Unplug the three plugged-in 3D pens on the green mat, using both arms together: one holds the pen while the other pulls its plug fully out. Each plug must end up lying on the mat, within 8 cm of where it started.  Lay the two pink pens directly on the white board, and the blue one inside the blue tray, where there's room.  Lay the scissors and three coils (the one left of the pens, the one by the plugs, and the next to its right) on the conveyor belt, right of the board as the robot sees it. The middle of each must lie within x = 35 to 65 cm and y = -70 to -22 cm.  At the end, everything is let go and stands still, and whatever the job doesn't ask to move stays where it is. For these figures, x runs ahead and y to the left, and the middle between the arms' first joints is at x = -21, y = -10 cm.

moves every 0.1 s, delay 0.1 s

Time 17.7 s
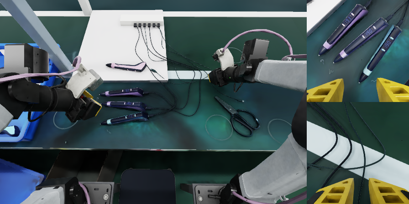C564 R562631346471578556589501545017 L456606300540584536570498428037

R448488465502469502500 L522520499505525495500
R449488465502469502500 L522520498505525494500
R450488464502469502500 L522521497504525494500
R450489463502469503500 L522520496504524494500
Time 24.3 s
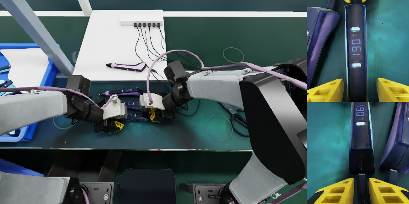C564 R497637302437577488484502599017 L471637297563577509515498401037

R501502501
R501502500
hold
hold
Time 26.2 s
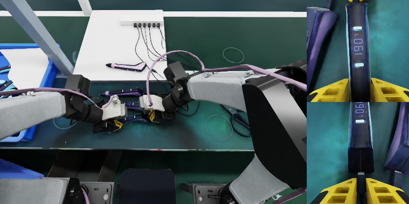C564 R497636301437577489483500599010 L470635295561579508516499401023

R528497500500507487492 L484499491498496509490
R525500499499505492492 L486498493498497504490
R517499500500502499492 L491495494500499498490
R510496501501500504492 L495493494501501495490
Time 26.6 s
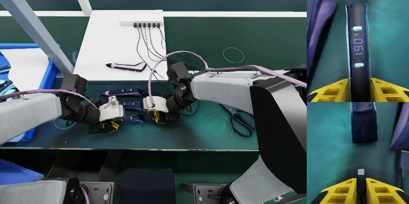C564 R503638300445583489487504599010 L466635294555583509519498402023

R506496501502498507492 L499491495502504493490
R504497500501497509492 L502488495503505491490
R502498500501496511492 L503487495503505489490
R500497500501497509492 L504488497503504491490
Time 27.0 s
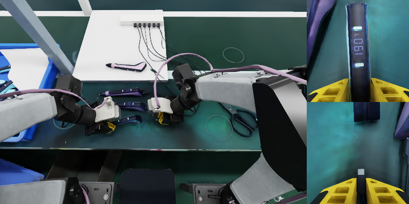C564 R506639299443581488485503599010 L464634293556582509518498402023

R499497501501499506492 L505490497502503492490
R499497501501500504492 L506492498502503494490
R499497501500500503492 L505493498502502494490
R499497501500500503492 L505493499502502495490
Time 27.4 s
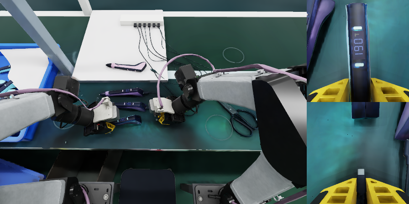C564 R506639299440579488483502598010 L464633292559580508517498401023

R499497501 L504493499501501495490
R500497501 L504494499501501496490
R500497501 L502496499501501497490
R500498501 L501497500
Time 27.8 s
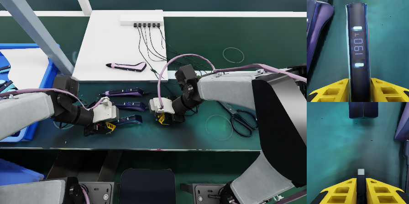C564 R506639299439578488483502598010 L465632292562578508515498401023

R499498500 L500498500
hold
hold
hold
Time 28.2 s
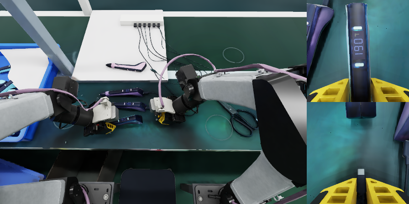C564 R506638299438577487483502598010 L465632292563577508515498401023

hold
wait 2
R500499501500500500514 L492491501
R500499501500500500509 L484482502
R500492501500500500507 L474475503
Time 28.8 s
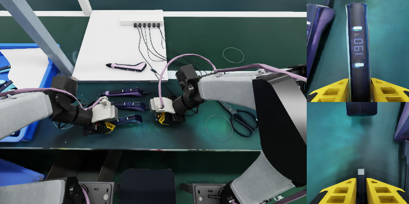C564 R506638299438577487483502598016 L464630293563577509515499401023

R500484501 L470474500
R497474501500502500500 L467479495497496500490
R494465504502503501500 L466483492495492499490
R487460506502507501500 L465489492494486499490
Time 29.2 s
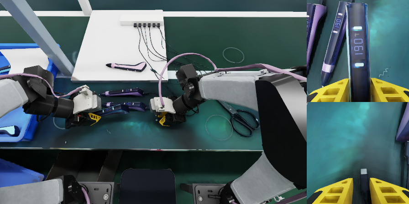C564 R506636299438577487483503599019 L452621297562577516522503402023

R481462506501511501500 L464490496495483499490
R474469504499514500500 L462491499497481499490
R470475506499516500500 L461491501497479499490
R468482511501518500500 L461491503497478499490
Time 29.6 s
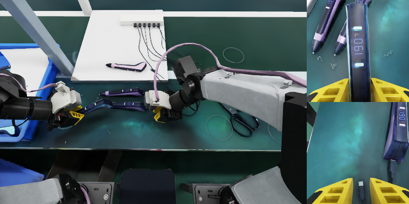C564 R500626298436576492491503600019 L439617297558577527541501409023

R467486514502519499500 L461491504497477499490
R466489517503520500500 L461491504497477499490
R466491517503521500500 L459492504497476498490
R466492518504522500500 L458493505498476498490
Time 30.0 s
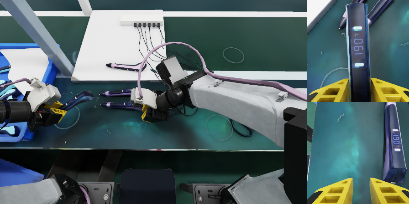C564 R490624299435576498504505600019 L425614298549577540562502421023

R466493519504522500500 L457495506498475498490
R466494519504522501500 L457497507498475498490
R465495521504522501500 L455498508498475498490
R464496522505522501500 L453499508498475498490
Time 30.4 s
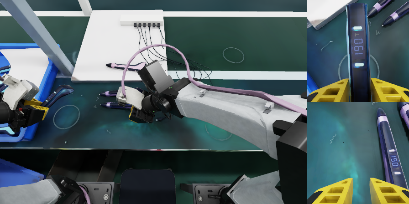C564 R480624299437577508519505598019 L412611299538577551579501439023

R462493524506522501500 L451500508498474498490
R461490525506523502500 L450501507498474499490
R460488525507523503500 L449501506498474499490
R461489525507523503500 L447502506498473500490
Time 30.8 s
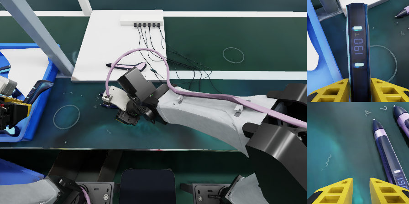C564 R469625300440578518534504594019 L398609300526576559592499461023

R462490523506523503500 L445502506498473501490
R462490523506523503500 L444503505498472501490
R462489522506523504500 L442503505498472501490
R462489521507522504500 L441502504498472502490
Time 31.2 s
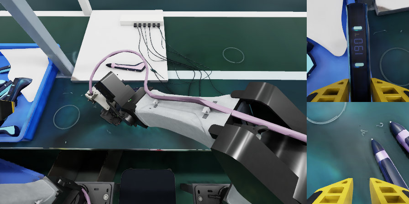C564 R458625303444578528548503587019 L385607301512576564599497485023

R463489521507522504500 L440502504498471502490
R464490520506522503500 L439501503498471502490
R465490519506523502500 L438502503498471502490
R467493517505523502500 L437502502498470503490
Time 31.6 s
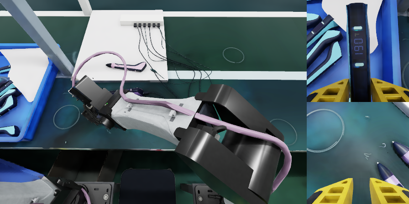C564 R446625305448577538561502579019 L370607302497577563599496510023

R468495516505523501500 L438502501498470503490
R471499515505522501500 L438501501499470503490
R474500515505521500500 L439500501499471504490
R484500513505517500500 L451500500499477504490
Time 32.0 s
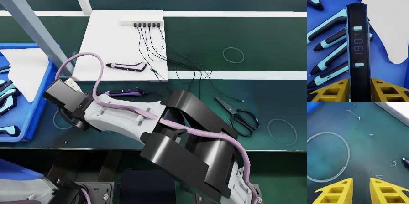C564 R434625308454576547573501569019 L356607302482578559594495535023

R489501511505515500500 L456500499499479504490
R492501510505512500500 L459500499499481504490
R490501510506510501500 L459501500499482505490
R489500509506509501500 L462501500499483505490
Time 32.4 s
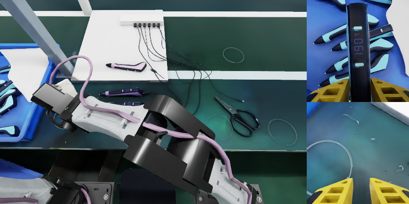C564 R430627309460576551579500562019 L347606302473579555587495550023

R491500508506507501500 L467502499499486505490
R493499508505506501500 L470501499499488505490
R495499508505506501500 L471501500499489505490
R495498508506505502500 L472501500499490505490
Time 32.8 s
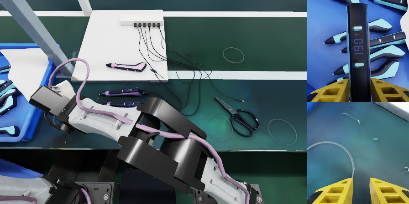C564 R429629309462576552580500560019 L342606302468580551581495558023

R494499508506505502500 L472501499499490505490
R494499508506505502500 L473502499499490505490
R494499508506505502500 L477503499499492505490
R494497508506505502500 L480503499499493505490
